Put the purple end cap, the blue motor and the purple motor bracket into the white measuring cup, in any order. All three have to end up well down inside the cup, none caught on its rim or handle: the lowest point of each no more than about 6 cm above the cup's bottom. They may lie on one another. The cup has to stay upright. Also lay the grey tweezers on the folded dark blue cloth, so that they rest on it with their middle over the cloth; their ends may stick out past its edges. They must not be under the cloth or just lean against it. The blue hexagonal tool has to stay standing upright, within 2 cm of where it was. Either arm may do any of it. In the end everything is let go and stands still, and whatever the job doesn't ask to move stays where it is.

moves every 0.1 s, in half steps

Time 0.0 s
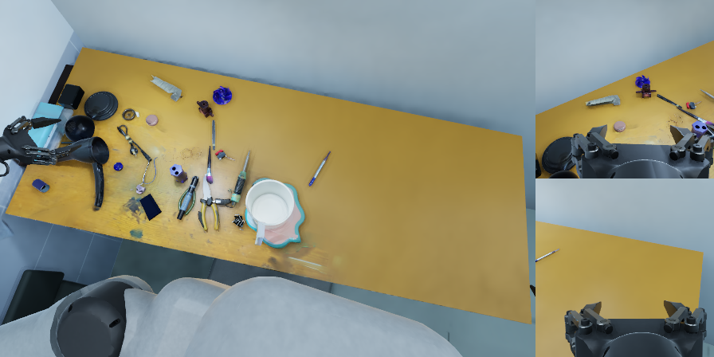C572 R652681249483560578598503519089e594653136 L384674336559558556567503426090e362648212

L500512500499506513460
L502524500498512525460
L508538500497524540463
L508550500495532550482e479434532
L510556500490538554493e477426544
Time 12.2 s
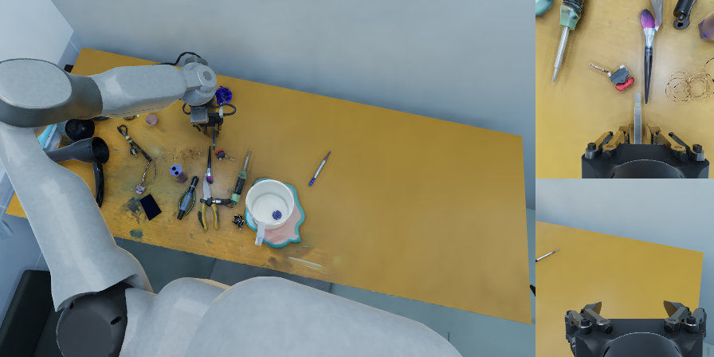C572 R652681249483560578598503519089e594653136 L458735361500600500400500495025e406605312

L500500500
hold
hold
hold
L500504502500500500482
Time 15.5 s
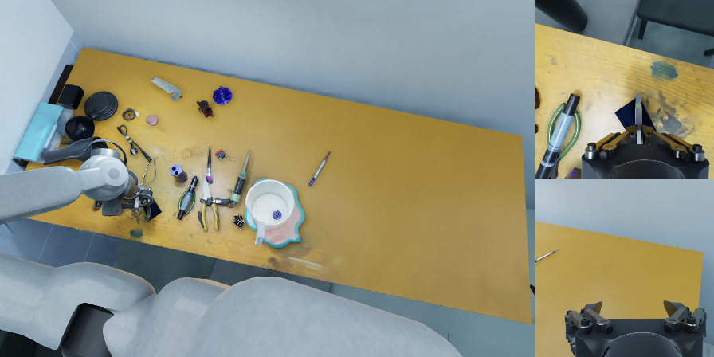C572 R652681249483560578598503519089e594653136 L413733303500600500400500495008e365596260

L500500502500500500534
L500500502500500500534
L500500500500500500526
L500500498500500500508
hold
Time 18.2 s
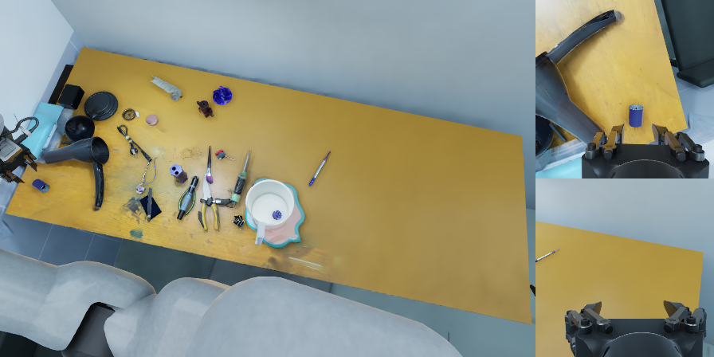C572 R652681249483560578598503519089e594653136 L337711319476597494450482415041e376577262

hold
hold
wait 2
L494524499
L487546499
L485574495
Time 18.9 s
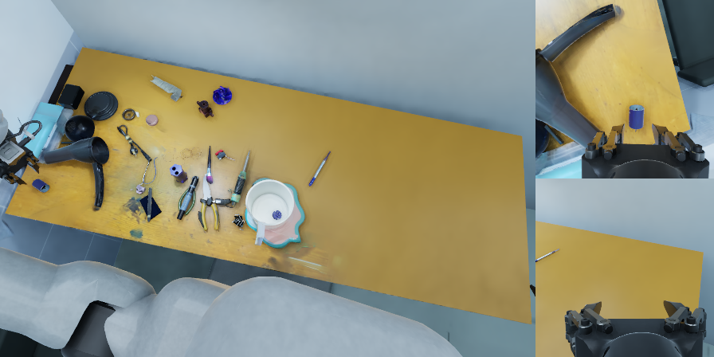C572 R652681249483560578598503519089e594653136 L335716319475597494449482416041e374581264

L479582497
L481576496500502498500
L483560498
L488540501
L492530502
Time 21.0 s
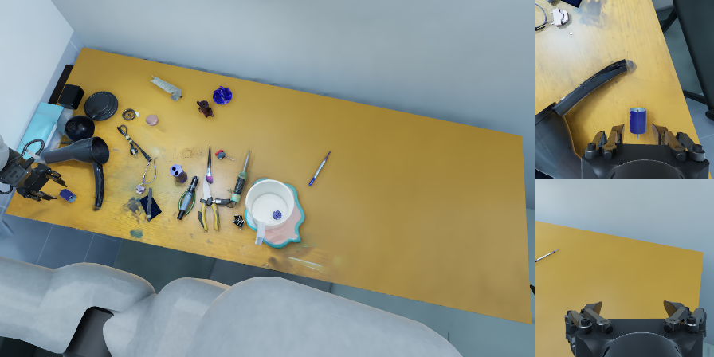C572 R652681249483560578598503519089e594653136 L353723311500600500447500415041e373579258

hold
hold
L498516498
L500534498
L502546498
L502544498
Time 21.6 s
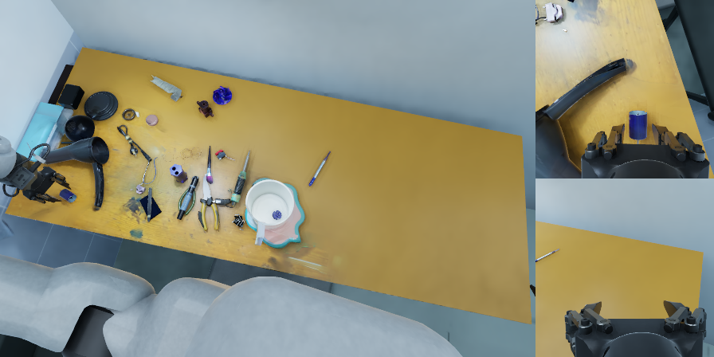C572 R652681249483560578598503519089e594653136 L353729311500600500448500415041e371583259

L500532500
L500526500
L498514502
L500506500
L498500502
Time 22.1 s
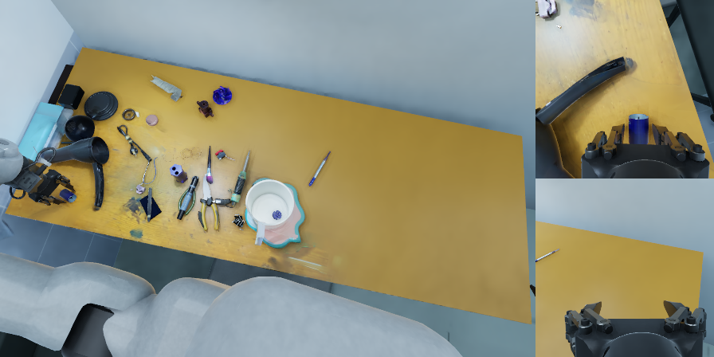C572 R652681249483560578598503519089e594653136 L353733311500600500448500415041e369587260

hold
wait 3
L500500500500500500472
L500500500500500500472
L500500500500500500480
L500500500500500500486
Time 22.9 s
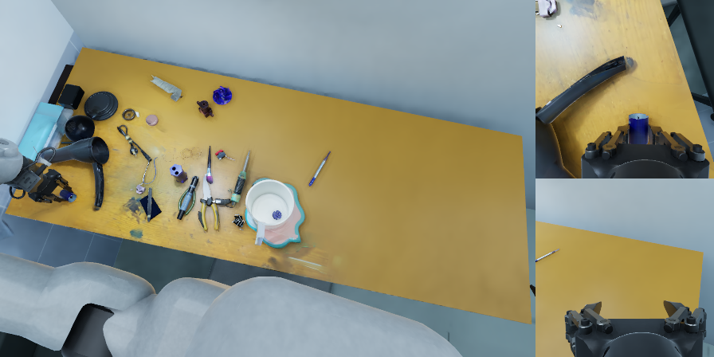C572 R652681249483560578598503519089e594653136 L353733311500600500448500415028e370585260

L500500500500500500486
L500500500500500500486
L502474500
L506448499
L550432495500506502490
L598436488499510504490
L637448487498514502490
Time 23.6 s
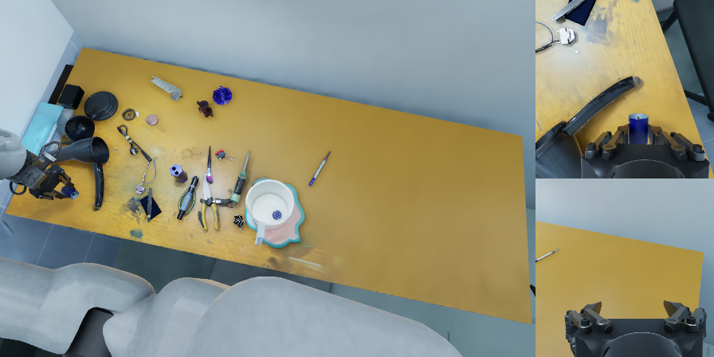C572 R652681249483560578598503519089e594653136 L364721310497600500445498417028e376575257

L642456486498518500490
L646462483498522500490
L642462486498524502490e533462503
L644464485498526502490e531470509
L642466482497528503490
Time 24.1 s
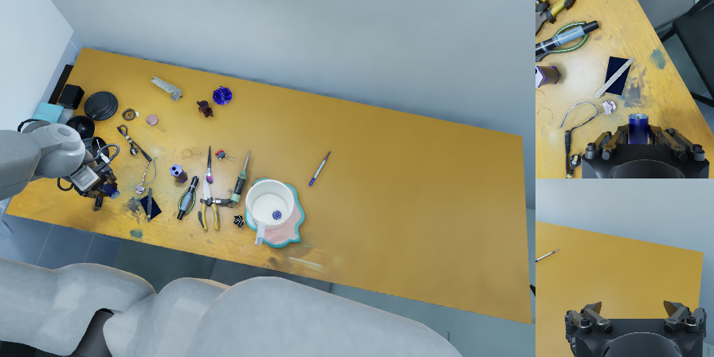C572 R652681249483560578598503519089e594653136 L398711307494600500430496429028e384566257

L642468482497532503490
L640468484497536503490
L640468484497540503490
L638468485497540503490
L638468485495544503490
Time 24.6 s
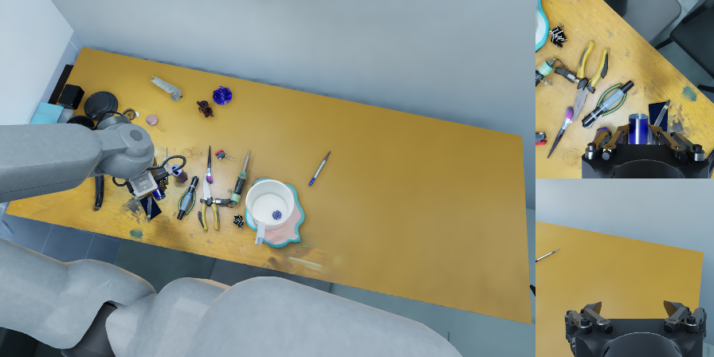C572 R652681249483560578598503519089e594653136 L433703304491600499412492454028e391564268

L636468485495548503490e554498576
L637470487495550503490e569496577
L639470487495552503490
L637470489495554503490
L637470489495556503490
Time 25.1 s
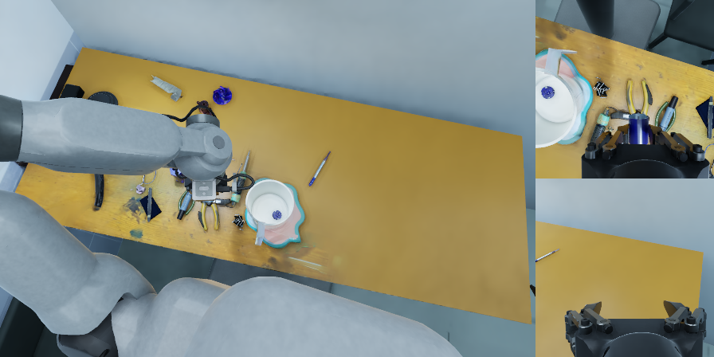C572 R652681249483560578598503519089e594653136 L467695300487599499401487498028e412562285

L637474491492558502490e603502556
L637476491492562502490e599514557
L627486491492556502490
L615496492492552502490
L571512498496532501490e553536545
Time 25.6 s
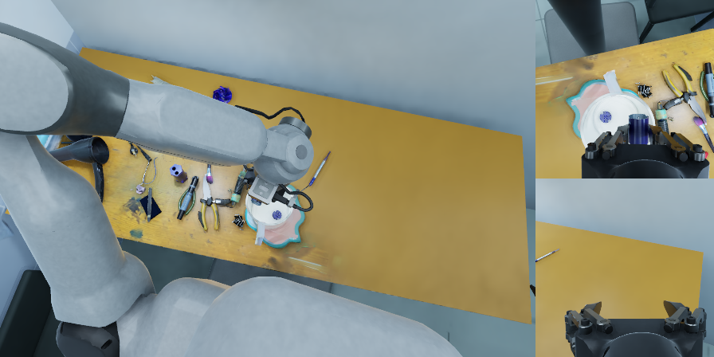C572 R652681249483560578598503519089e594653136 L497692298484599499412487545028e436564296

L537524500498512500490e522542542
L511520495
L504506499
hold
hold
L498528498
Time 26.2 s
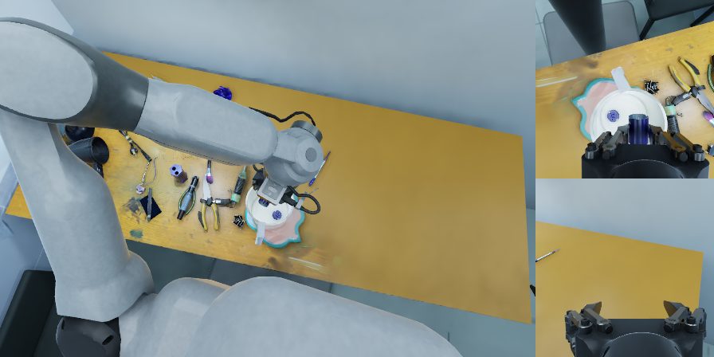C572 R652681249483560578598503519089e594653136 L500695298485599499413487548028e439570303

L494558499
L490596492e517572556
L490614492e521596565
L495606487
L497586495
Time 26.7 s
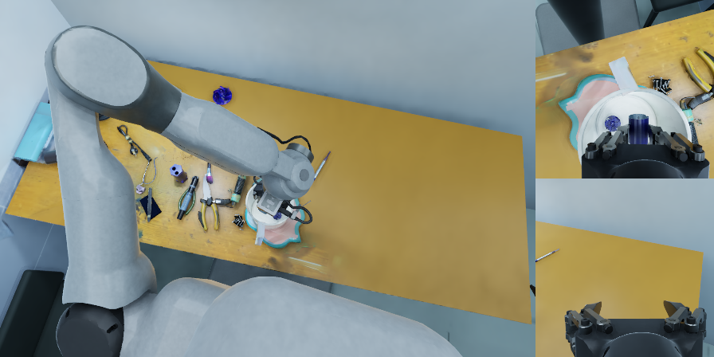C572 R652681249483560578598503519089e594653136 L499718298485599499413487548028e444586313

L498562498e505564530
L495548497e492562527
L501524496
L500508498
hold
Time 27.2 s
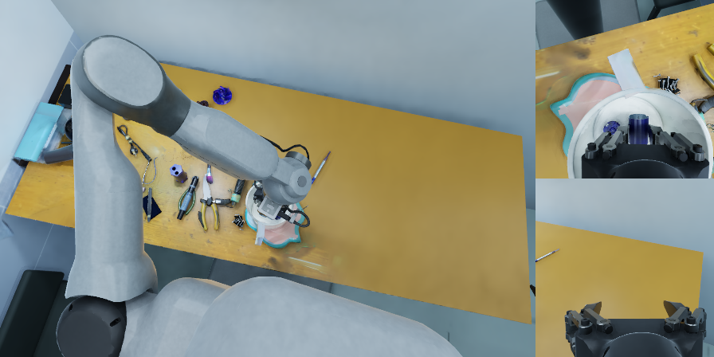C572 R652681249483560578598503519089e594653136 L499726298484599498413487548028e445595317

hold
hold
L500500500500500500514
L500500500500500500511
L500500500500500500508
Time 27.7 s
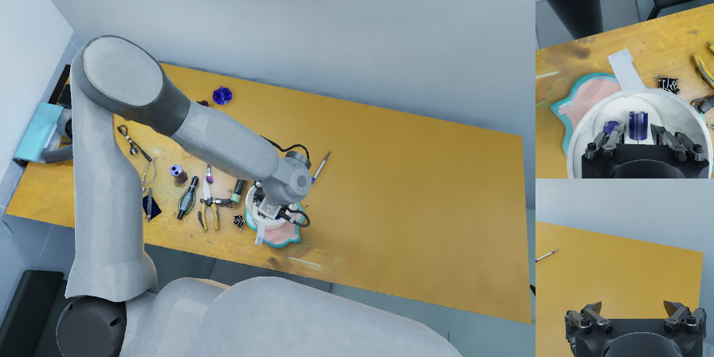C572 R652681249483560578598503519089e594653136 L499726298484599498413487548037e445595317

hold
hold
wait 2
L500472500
L500444500
L504408501
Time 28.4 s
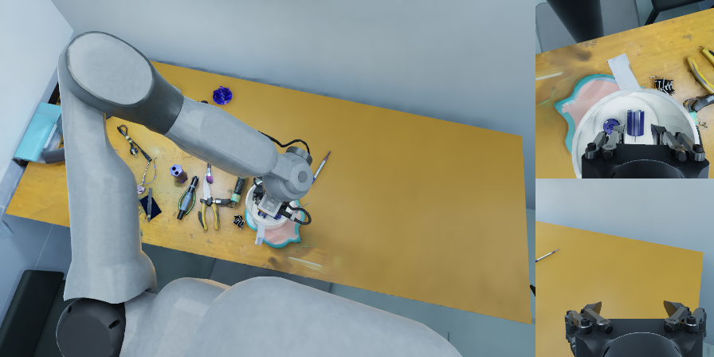C572 R652681249483560578598503519089e594653136 L498718298484599498413487547038e441591315

L502388500e445454476
L496382517503494497500e427454469
L488388529503486495500
L464424574507476494500
L443460609506468492500
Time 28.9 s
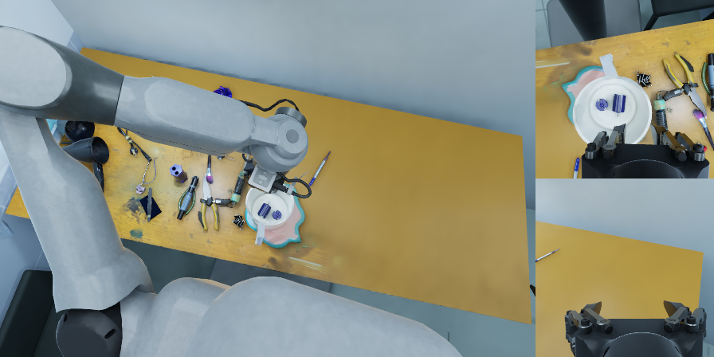C572 R652681249483560578598503519089e594653136 L493694308487599499407488536038e424581308

L428492625505462495500
L429502627505462495500e434510482
L428512623505464495500e450512487
L429514627505464497500
L428520625503464495500
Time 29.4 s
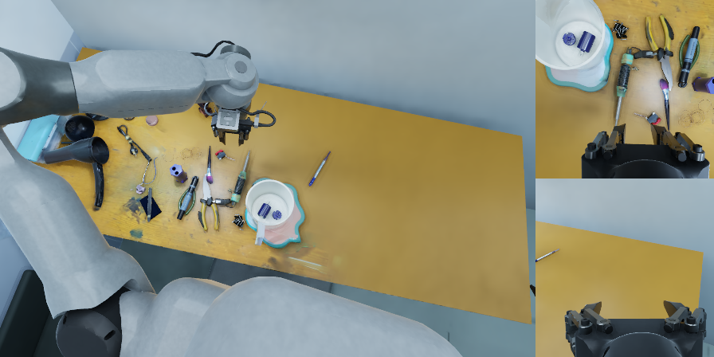C572 R652681249483560578598503519089e594653136 L476696339492600500400492505038e408586305

L430524625503464495500
L426528626503462495500
L430530625503462495500
L428540623503462495500
L429546621501462494500
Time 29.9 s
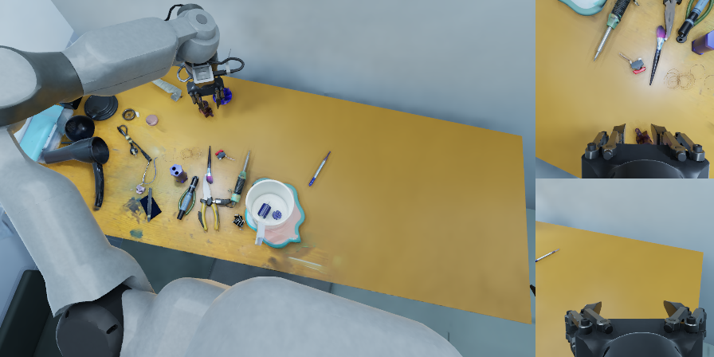C572 R652681249483560578598503519089e594653136 L459704369497600500404497474038e406595308

L437558603501466496500
L448566588503470497500
L474560547502480498500e511550522
L486546520500486498500e503540514
L501522506500492498500
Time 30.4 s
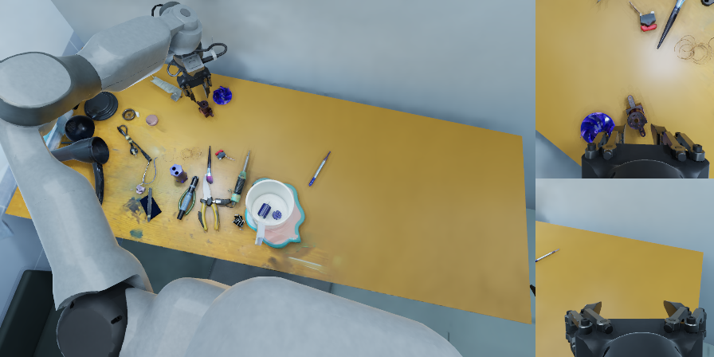C572 R652681249483560578598503519089e594653136 L450717383499600500411499455038e408606313

L503508503
L504500501
L504500499
L504500499
L504500499
L504500499
hold
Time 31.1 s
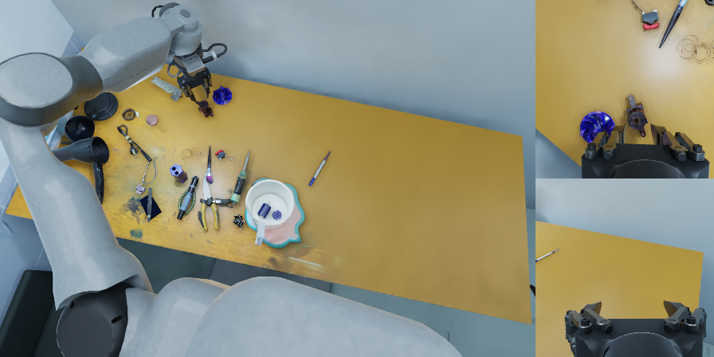C572 R652681249483560578598503519089e594653136 L451717384500600500411500454038e409606313

hold
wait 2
L502516500500500500506
L502532500500502500506
L499542496500502500505
L497540497
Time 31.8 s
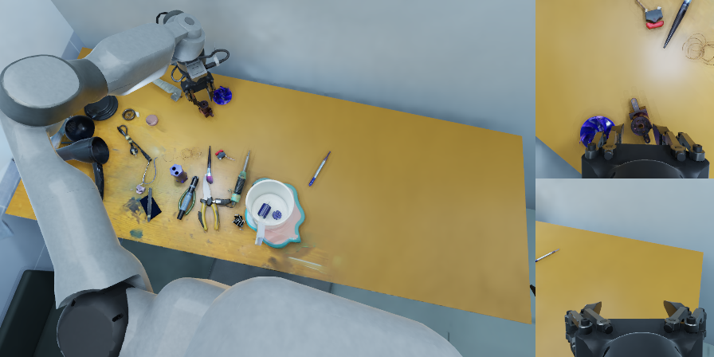C572 R652681249483560578598503519089e594653136 L452722383501600501411501455043e409608314

L495534497
L493528497
L494514499
L494506499
L494502501
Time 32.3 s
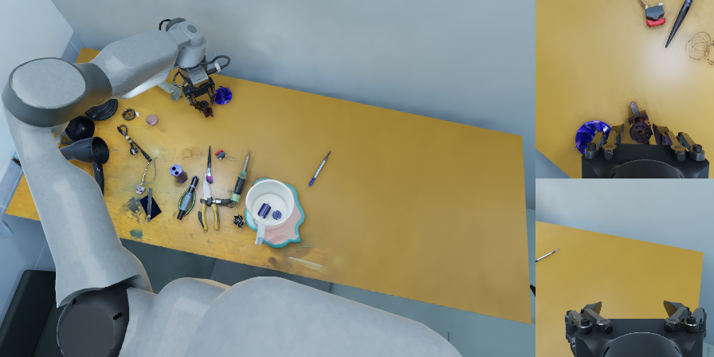C572 R652681249483560578598503519089e594653136 L452727383501600501411501455043e410611315

L494502501
L494502501
L496502501
hold
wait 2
L500500500498500500469
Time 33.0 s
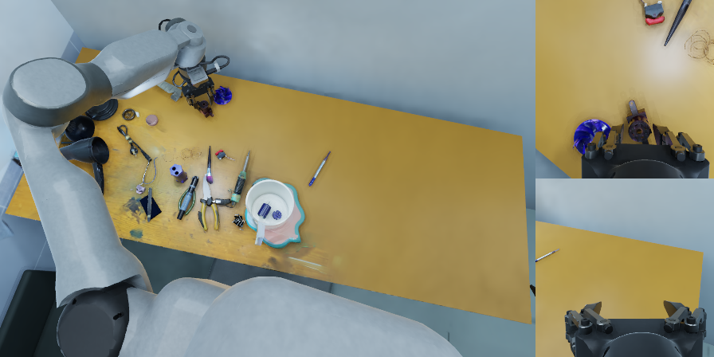C572 R652681249483560578598503519089e594653136 L451727383500600500411500455039e410611315

L500500500498500500469
L500500500500498500478
L500500498500500500486
L500500498500500500486
L500500500500500500486
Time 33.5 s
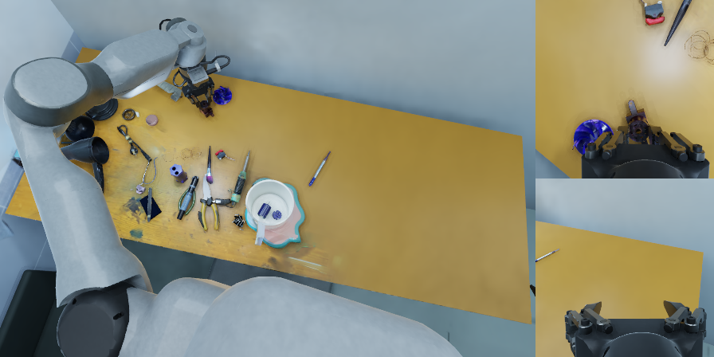C572 R652681249483560578598503519089e594653136 L452728383500600500411500455028e410610315

L500474500
L500448500
L520420473502502500490
L540408442502506500490
L562416412500510498490
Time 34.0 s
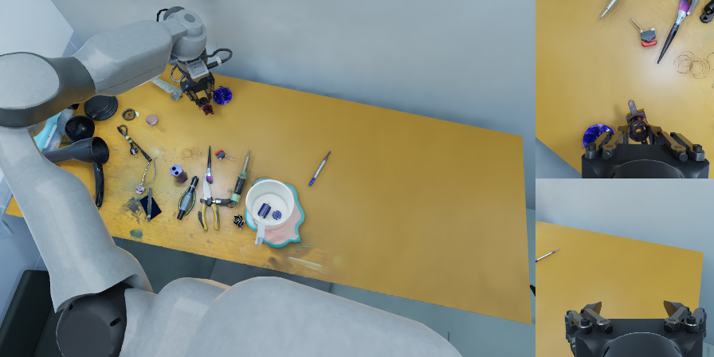C572 R652681249483560578598503519089e594653136 L455712375499600501410499456028e406602311

L569430398500508498490
L571444387500508498490
L573448387500510500490
L570454385500510500490
L572456385500510500490
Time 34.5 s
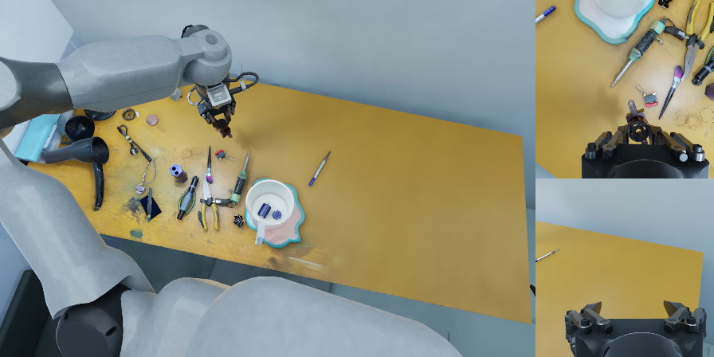C572 R652681249483560578598503519089e594653136 L470700351500600500408500460028e402593305

L572458383500510500490
L572460385500510500490
L570462385500510500490
L570464385500510500490
L570466383502510500490
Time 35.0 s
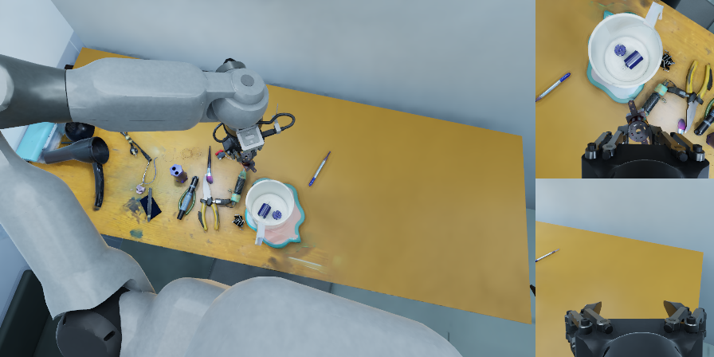C572 R652681249483560578598503519089e594653136 L488690323500600499406500465028e407585304

L570470385502510500490
L563480397500510500490
L555490409500508500490
L534508443
L516524472
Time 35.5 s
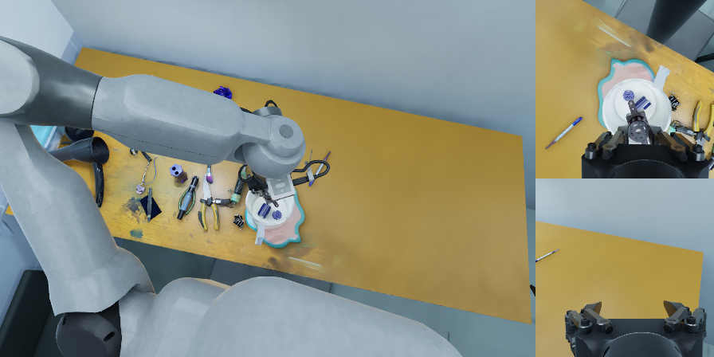C572 R652681249483560578598503519089e594653136 L502688299500600500404500471028e421579305

L506520490
L501508496e512494499
Le507492496
hold
hold
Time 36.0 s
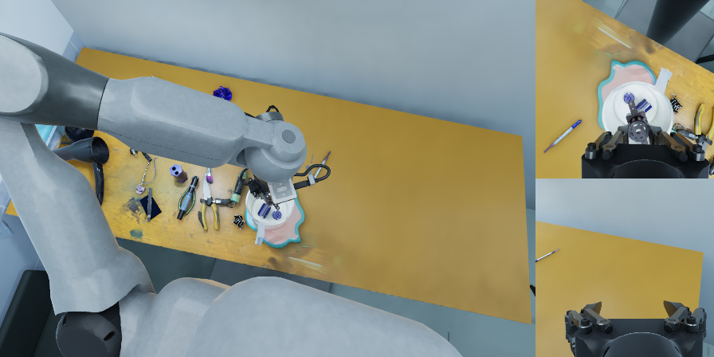C572 R652681249483560578598503519089e594653136 L503689298500600500404500471028e422579306

hold
L502524500
L502550498
L497584495
L497602495
L495592495
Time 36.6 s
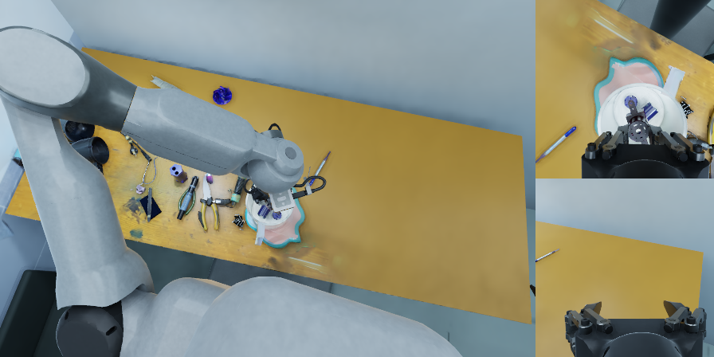C572 R652681249483560578598503519089e594653136 L504704298501600501404501471028e428585311

L495574495
L498552500
L496540499
L498520502e517502502
L500508502e512494499
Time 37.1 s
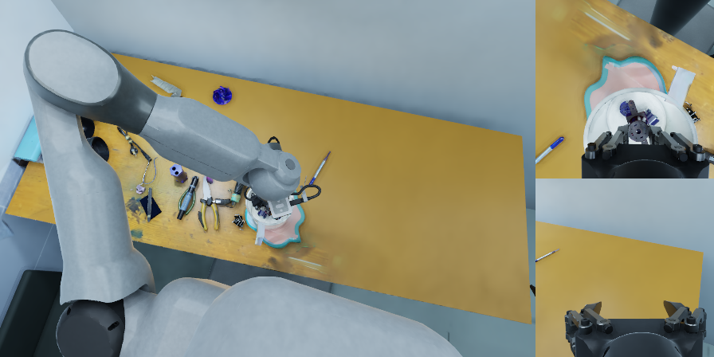C572 R652681249483560578598503519089e594653136 L503716297500600499404500471028e433591315

L501500504
hold
L500500502502500500517
L500500502502500500517
L500500500500500502514
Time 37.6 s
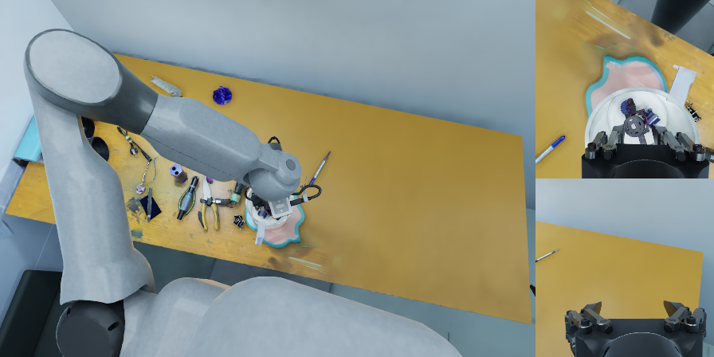C572 R652681249483560578598503519089e594653136 L503716298500600500404500471040e434590315

hold
hold
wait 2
L500478500
L500456500
L504424501
